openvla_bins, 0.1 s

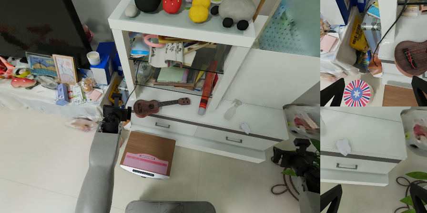R 579 201 727, 25 -30 92, 97 6 -24, 89. L -216 8 838, -7 -34 94, 99 11 12, 89. Base. Camera 1290, 0 -53 -85

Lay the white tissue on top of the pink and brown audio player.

131 132 126 128 127 128 252 128 128 128 128 128 128 252 131 131 129
